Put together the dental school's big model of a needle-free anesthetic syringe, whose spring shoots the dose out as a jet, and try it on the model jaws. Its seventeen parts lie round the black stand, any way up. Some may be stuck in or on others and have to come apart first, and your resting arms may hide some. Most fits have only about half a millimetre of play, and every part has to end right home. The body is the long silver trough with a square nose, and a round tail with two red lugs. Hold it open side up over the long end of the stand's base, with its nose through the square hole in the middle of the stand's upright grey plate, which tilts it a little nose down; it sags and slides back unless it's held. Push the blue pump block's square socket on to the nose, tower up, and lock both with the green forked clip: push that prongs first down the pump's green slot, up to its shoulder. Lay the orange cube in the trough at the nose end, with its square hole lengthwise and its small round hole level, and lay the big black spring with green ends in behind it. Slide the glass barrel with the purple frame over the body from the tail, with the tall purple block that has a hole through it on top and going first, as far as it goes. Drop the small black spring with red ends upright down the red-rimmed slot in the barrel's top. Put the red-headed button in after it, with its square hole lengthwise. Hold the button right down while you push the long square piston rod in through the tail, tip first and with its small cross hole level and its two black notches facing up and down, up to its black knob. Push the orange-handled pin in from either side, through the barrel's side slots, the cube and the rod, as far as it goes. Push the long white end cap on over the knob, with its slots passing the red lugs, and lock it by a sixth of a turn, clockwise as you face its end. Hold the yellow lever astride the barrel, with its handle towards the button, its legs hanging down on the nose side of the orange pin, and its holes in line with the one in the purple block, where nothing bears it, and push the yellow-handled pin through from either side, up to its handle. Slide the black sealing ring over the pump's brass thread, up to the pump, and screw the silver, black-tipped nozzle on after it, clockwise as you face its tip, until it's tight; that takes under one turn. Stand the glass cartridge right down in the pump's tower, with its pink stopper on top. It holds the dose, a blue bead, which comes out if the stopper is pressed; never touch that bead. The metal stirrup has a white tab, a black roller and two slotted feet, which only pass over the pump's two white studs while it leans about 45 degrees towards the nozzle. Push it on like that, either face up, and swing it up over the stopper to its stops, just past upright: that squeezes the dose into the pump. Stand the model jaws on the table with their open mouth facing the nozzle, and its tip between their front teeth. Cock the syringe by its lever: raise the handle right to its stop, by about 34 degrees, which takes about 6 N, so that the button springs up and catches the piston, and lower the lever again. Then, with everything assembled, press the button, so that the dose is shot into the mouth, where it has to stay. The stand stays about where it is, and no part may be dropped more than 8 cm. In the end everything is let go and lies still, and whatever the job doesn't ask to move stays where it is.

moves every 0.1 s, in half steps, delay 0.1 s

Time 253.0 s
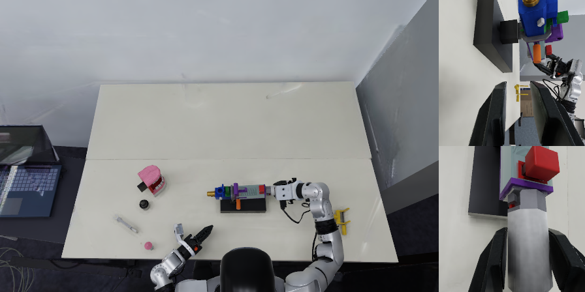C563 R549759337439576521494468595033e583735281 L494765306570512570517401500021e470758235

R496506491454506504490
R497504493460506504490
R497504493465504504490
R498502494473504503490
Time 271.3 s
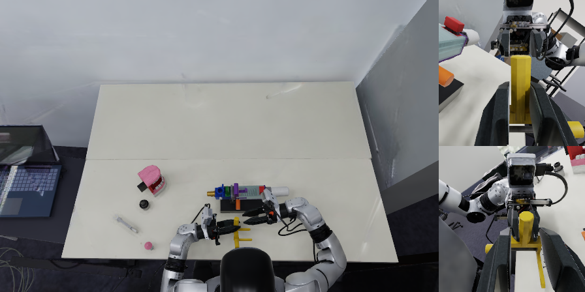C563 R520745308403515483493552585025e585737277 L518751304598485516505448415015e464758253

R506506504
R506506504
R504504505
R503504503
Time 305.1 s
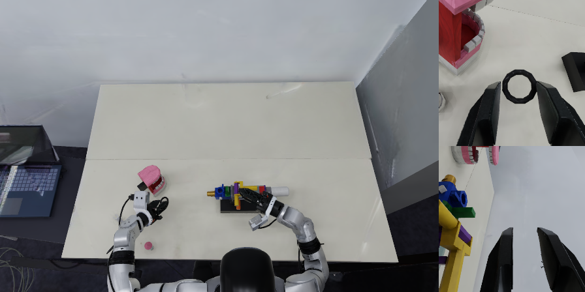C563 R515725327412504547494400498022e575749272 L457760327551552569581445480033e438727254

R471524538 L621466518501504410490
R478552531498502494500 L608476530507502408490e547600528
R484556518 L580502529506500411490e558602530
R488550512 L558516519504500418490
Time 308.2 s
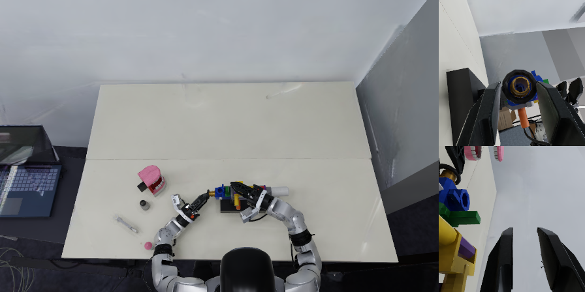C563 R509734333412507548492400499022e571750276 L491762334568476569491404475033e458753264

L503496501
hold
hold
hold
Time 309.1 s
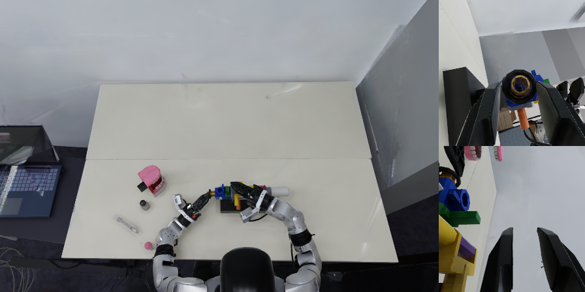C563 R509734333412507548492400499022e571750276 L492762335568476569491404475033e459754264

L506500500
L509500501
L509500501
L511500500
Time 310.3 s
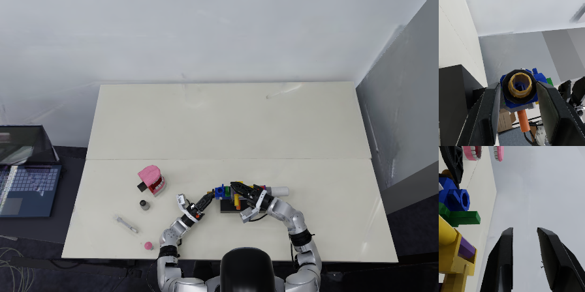C563 R509734333412507548492400499022e571750276 L495761335567475570491404475033e462755263

L510500498
L504502500
hold
L504502498
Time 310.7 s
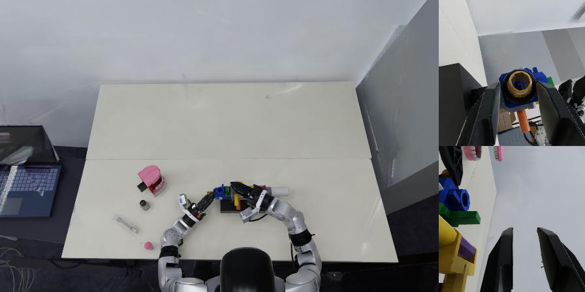C563 R509734333412507548492400499022e571750276 L496761335568476570491404475033e462756263

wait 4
L504500500
L504500500
L504500498
L500500500
hold
hold
hold
L498500501500500500514
L498500501500498500508
L498500501500498500505
hold
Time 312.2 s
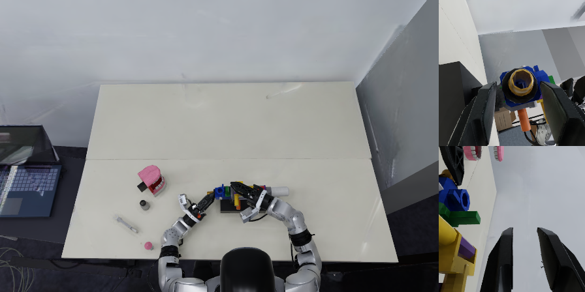C563 R509734333412507548492400499022e571750276 L496761335568476569491404475040e462756263

L496500502
hold
hold
hold
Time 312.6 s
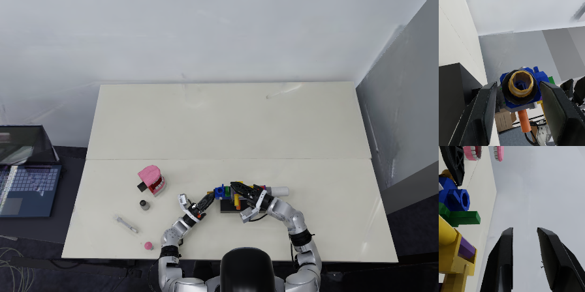C563 R509734333412507548492400499022e571750276 L496761335568476569491404475040e462756263

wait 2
L484500509500500500507
L468498516500500500507
L454498519500500504505
L451500518500502511500
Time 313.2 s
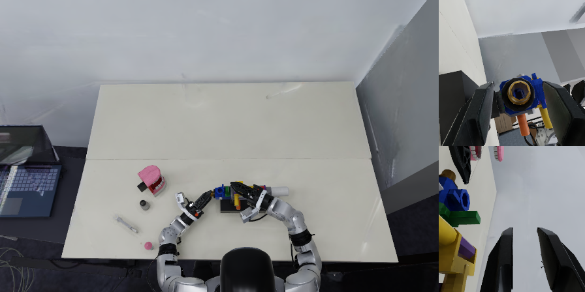C563 R509734333412507548492400499022e571750276 L491761337567475570492404474046e460754265

L459498500506504530500
L469498483509508548500
L476492469517514567500
L475490467524516577500
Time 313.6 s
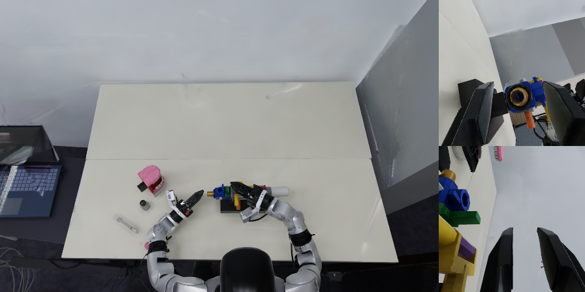C563 R509734333412507548492400499022e571750276 L485760335574490566514406469047e454749265

L475492467529520583500
L475496467529524583500
L476500469531528583500
L474502470530532581500
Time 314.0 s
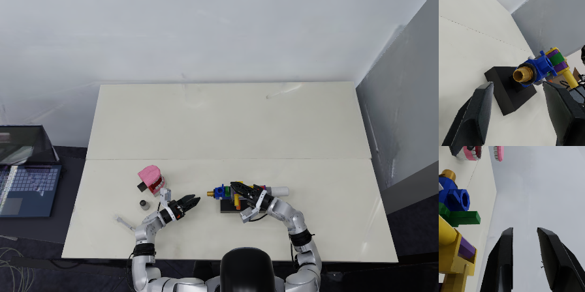C563 R509734333412507548492400499022e571750276 L480759329581519555551430450047e445741261

L472506470532536580500
L469508474531538578500
L468508476530542576500
L463510479529546574500
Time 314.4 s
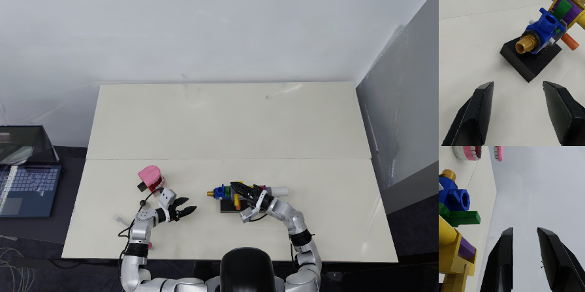C563 R509734333412507548492400499022e571750276 L476761324577547542560467427047e441732260

L458514483527550575500
L453518485527552573500
L444526496526550576500
L434532502526548576500
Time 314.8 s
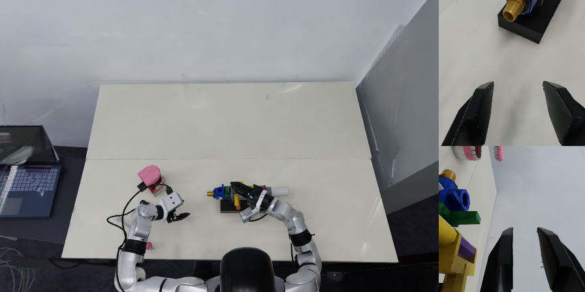C563 R509734333412507548492400499022e571750276 L470764321563572529539502408047e439726262

L427530513527544580500
L421530518526540582500
L422524520525536585500
L422518520526534587500
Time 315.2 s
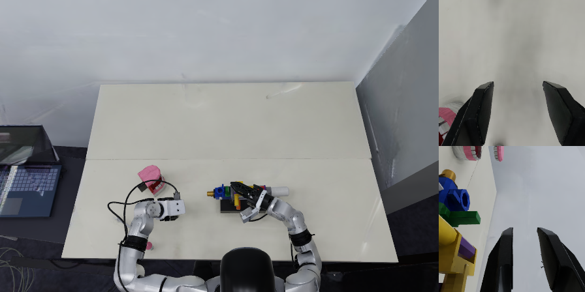C563 R509734333412507548492400499022e571750276 L460770322534590527505527404047e439724264

L420510521522534588500
L420504521520534589500
L419500519516530589500
L416498516514528590500
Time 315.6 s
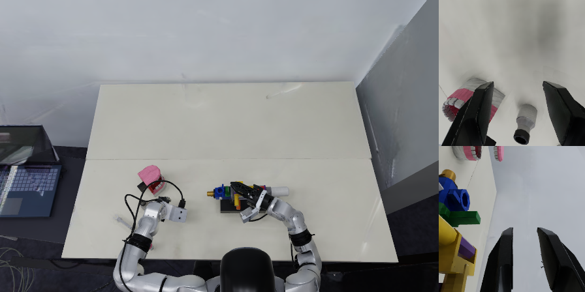C563 R509734333412507548492400499022e571750276 L449773324494594533468530410047e439722265

L420496516512524584500
L423496513507522578500
L434492513506516565500
L437492511506512556500
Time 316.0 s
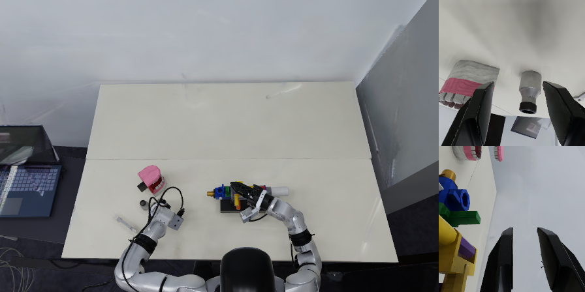C563 R509734333412507548492400499022e571750276 L439775325461583540444513418047e439723266

L445492508506508545500
L449490508506506539500
L464490507505502526500
L474490506504498516500
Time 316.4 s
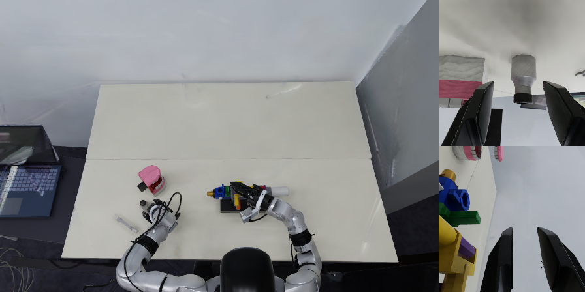C563 R509734333412507548492400499022e571750276 L434775326448573544437502423047e440725266

L480488504504496509500
L480488504505496507500
L483486505505496507500
L483486505505496507500
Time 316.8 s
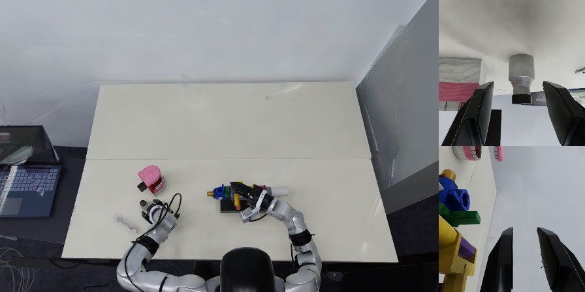C563 R509734333412507548492400499022e571750276 L433775326447572544437501423047e440725266

L484488504504496505500
L491490504
L494494502
L496496502
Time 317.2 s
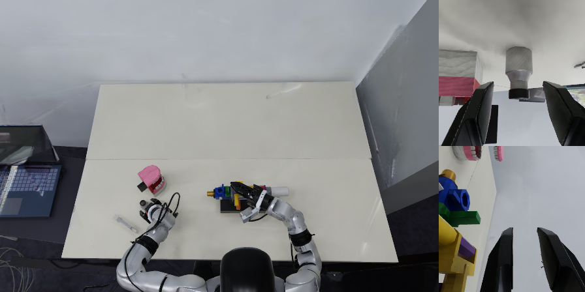C563 R509734333412507548492400499022e571750276 L431774326445571544438501422047e440725266

hold
hold
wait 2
L494514507
L488526512
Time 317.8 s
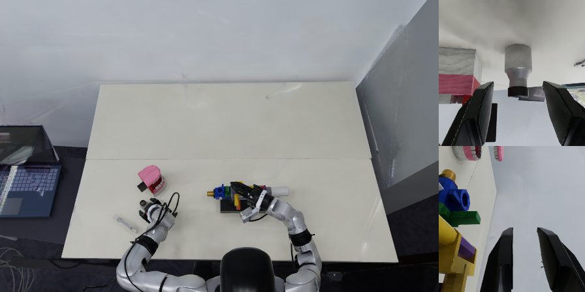C563 R509734333412507548492400499022e571750276 L431774326444570544438501421047e440725266

L487526510
L491524508
L492522508
L494522507
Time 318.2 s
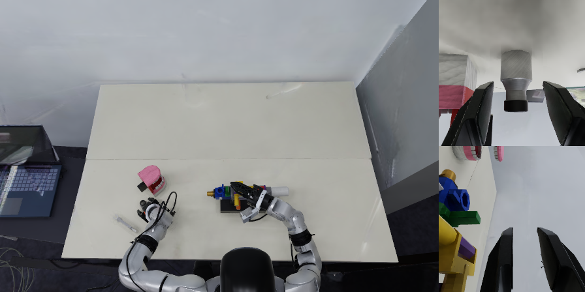C563 R509734333412507548492400499022e571750276 L428778328444570544439501421047e441727267

L498516505
L498514505
L499514507
L499516507
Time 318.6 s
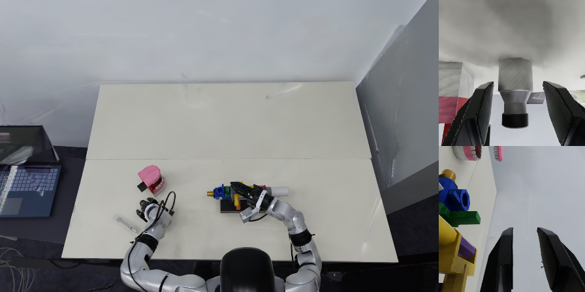C563 R509734333412507548492400499022e571750276 L426780329444570544439501421047e441729268

L499518507
L500514504
L502508504
L505504502
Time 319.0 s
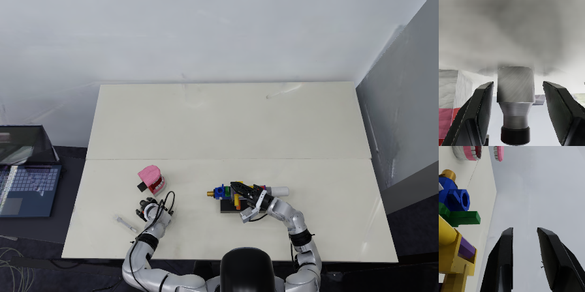C563 R509734333412507548492400499022e571750276 L425782329444570544439501421047e442730269

L507504501
L507504501
L507504501
L505504502
L504502500
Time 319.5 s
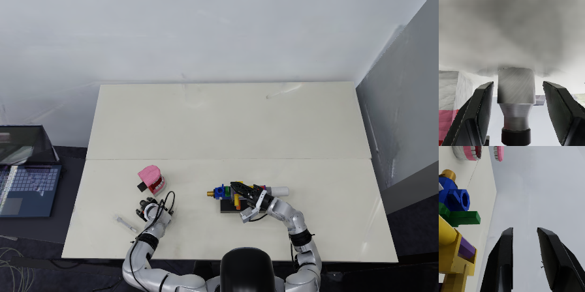C563 R509734333412507548492400499022e571750276 L426783330444570544439501421047e442730269

hold
hold
hold
hold
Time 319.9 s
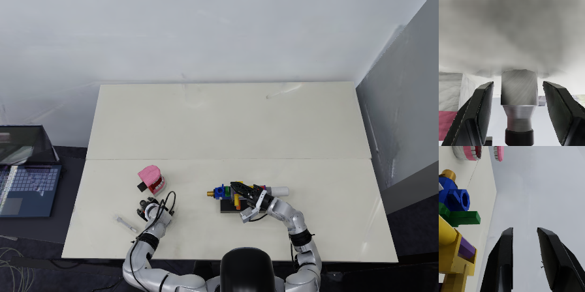C563 R509734333412507548492400499022e571750276 L426783330445571544438501421047e442730269

L497500499500500500460
L497500499500500500460
L498500501500500500467
L497500499500500500471
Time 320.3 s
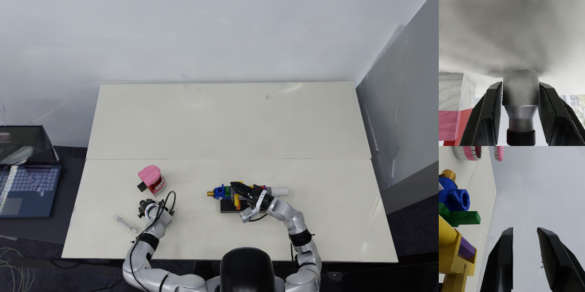C563 R509734333412507548492400499022e571750276 L427783330445571545438501422030e442730269

L497500499498500501471
L500500500500500500471
hold
hold
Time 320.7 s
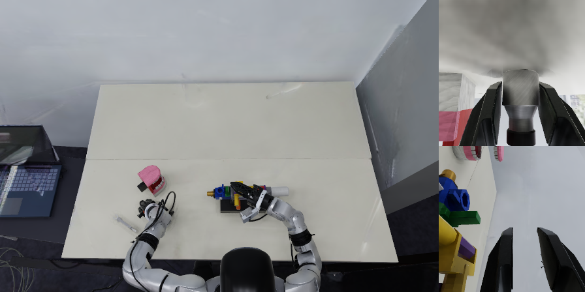C563 R509734333412507548492400499022e571750276 L426783330445571544438501422030e442729269

L500490500
L500478500
L502472499
L504468500
L505478502
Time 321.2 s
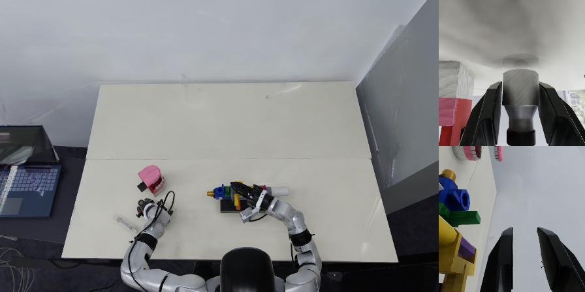C563 R509734333412507548492400499022e571750276 L426779329444570545438500422030e441728268

L506490504
L505496502
L503496503
L503496503
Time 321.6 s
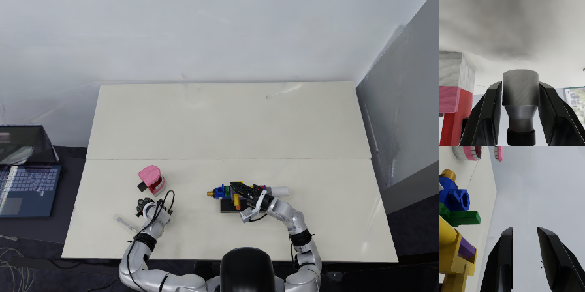C563 R509734333412507548492400499022e571750276 L426778329445570545437500422030e441726268

L502496504
hold
hold
hold
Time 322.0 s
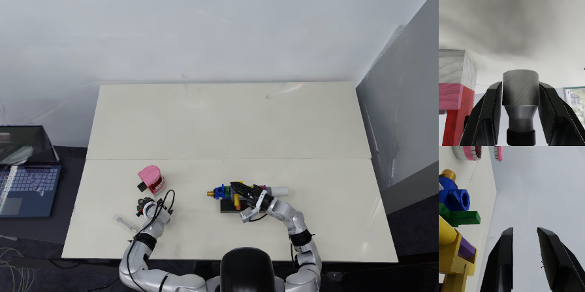C563 R509734333412507548492400499022e571750276 L426777330445570545438501422030e441726268

hold
L514496487496498491490
L526492474494496481490
L556484468493496468490
L577482467492494460490
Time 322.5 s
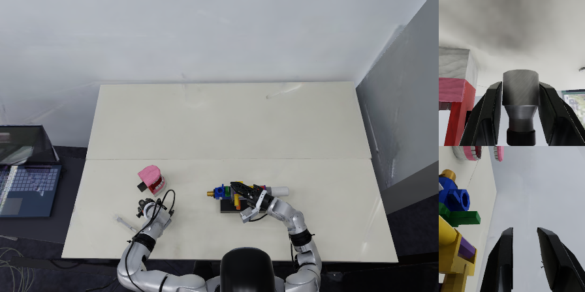C563 R509734333412507548492400499022e571750276 L430775326450576542440504420030e440724267

L609476486490492446490
L629476497486490436490
L629478513482490427490
L623482518480488422490
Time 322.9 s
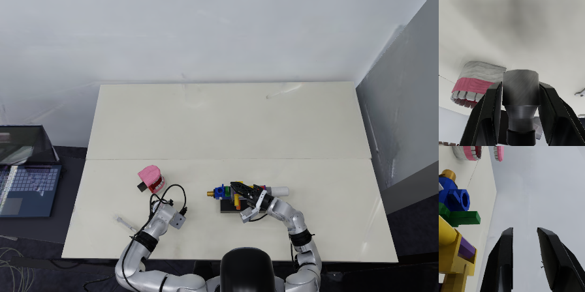C563 R509734333412507548492400499022e571750276 L450771326478591534448519417030e440723269

L595490520480486417490
L578492521479484415490
L560494518482482416490
L553492519484482416490
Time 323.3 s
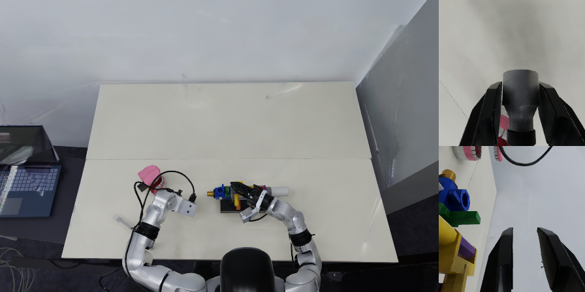C563 R509734333412507548492400499022e571750276 L465770330522595522469528409030e444726274

L546492515485482419490
L543492514486484421490
L549488514488486431490
L557486513490486439490
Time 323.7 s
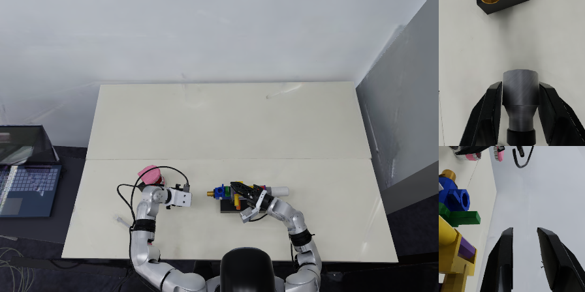C563 R509734333412507547492400499022e571750276 L473769332560578519493528404030e447731278

L563484515493490453490
L565484514493492464490
L552488511498496479490
L545490505500498489490
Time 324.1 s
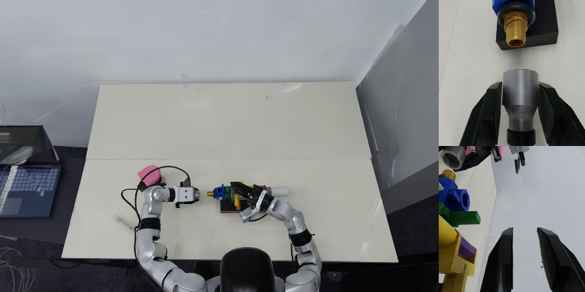C563 R509734333412507547492400499022e571750276 L483767335575564520504525403030e450734279

L529494501
L519498499e496494500
L510500498e496492502
L507498497
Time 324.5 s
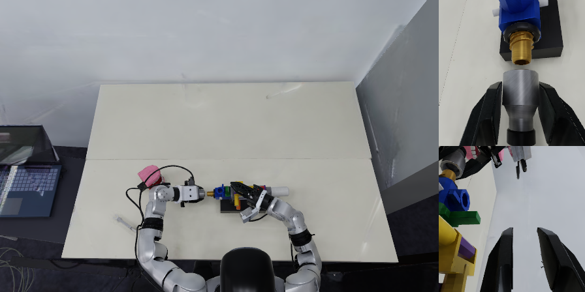C563 R509734333412507547492400499022e571750276 L486767335575563520505525403030e450734279

L508496499
L507496501
L507496501
L504498500
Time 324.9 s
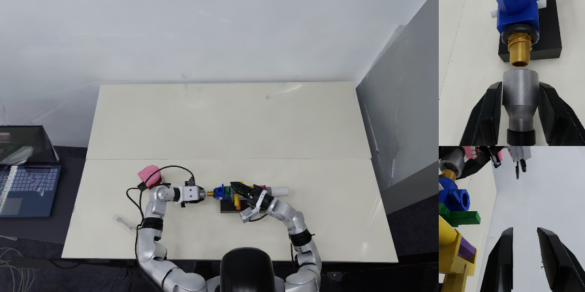C563 R509734333412507547492400499022e571750276 L486766335576562520505525403030e450734279

hold
hold
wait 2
L504498500
L508498499
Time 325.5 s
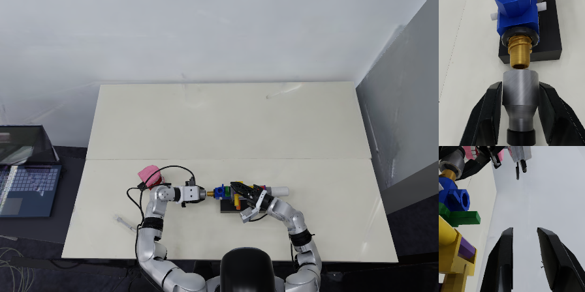C563 R509734333412507547492400499022e571750276 L487766335576562520505525403030e450734279

L506498500
L504500500
L503502501
L504502500
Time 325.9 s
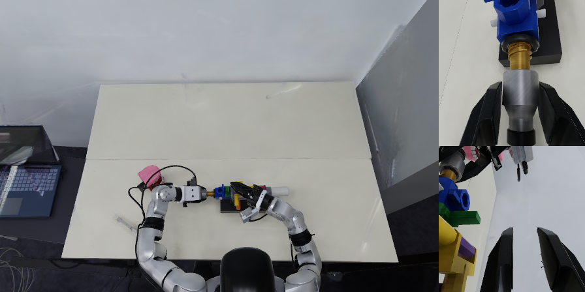C563 R509734333412507547492400499022e571750276 L488766335576562520505525403030e450734279

L506500500
L508500499
L511502500
L513502501
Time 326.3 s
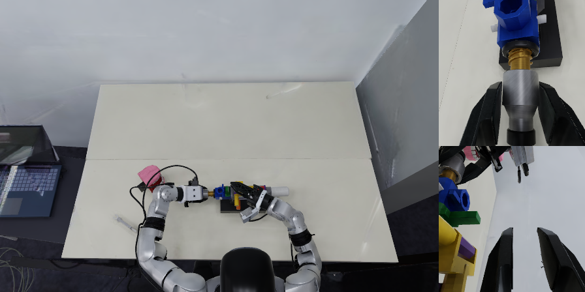C563 R509734333412507547492400499022e571750276 L489765335576562520505526403030e450734280

L513502499
L513500499
L513500499
L513502499
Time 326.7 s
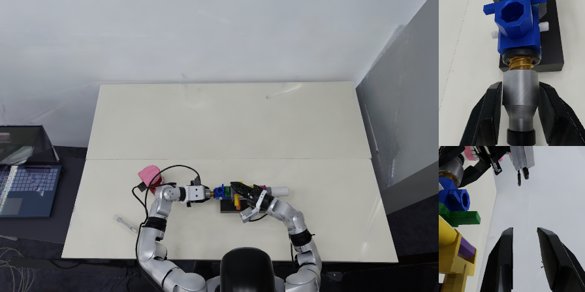C563 R509734333412507547492400499022e571750276 L492765335576562520506525403030e450734280

L513500499
L509500501
L506500500
hold
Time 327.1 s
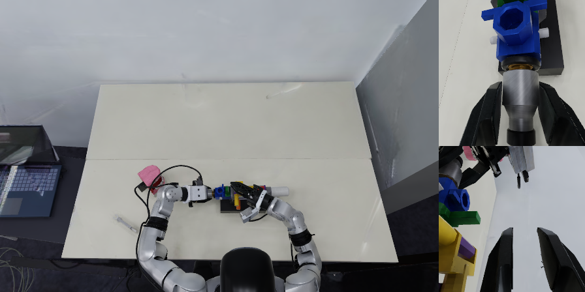C563 R509734333412507547492400499022e571750276 L493765335576562520505525403030e451734280

hold
hold
L501500502516500502490
L500498504531496502490
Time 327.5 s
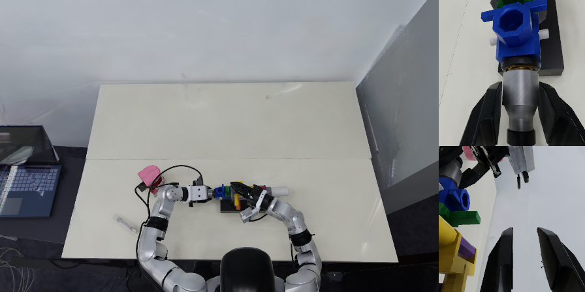C563 R509734333412507547492400499022e571750276 L493765335576562521505527404030e450735279

L500496504543496499490
L500496504546496500490
L500496504546496500490
L500496504546496502490
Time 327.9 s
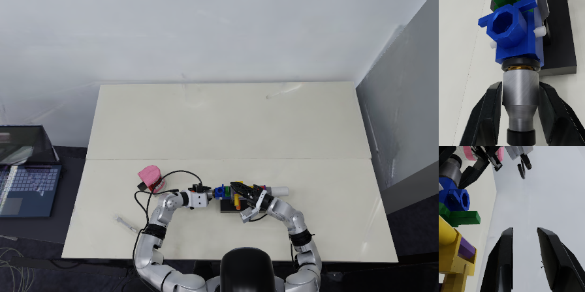C563 R509734333412507547492400499022e571750276 L493765336575554539508551414030e448737273

L500496504546496502490
L500494504546496502490
L500494504546496502490
L500494504546496502490
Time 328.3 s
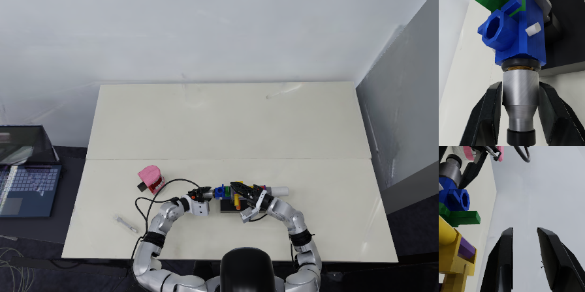C563 R509734333412507547492400499022e571750276 L493764337573541554509572432030e447739269

L499496503546494500490
L499496503546494500490
L499496503546494500490
L497496503546496502490
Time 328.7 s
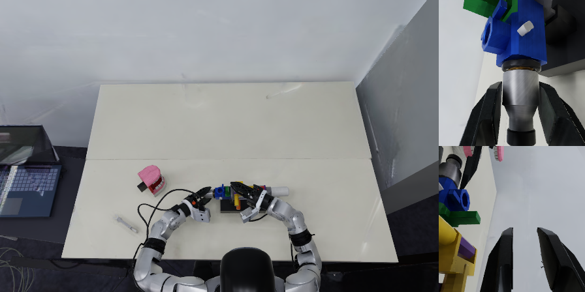C563 R509734333412507547492400499022e571750276 L493764337571525566511588454030e448742265

L494496502546496502490
L494498500546494500490
L494496502546494500490
L492496501546494500490
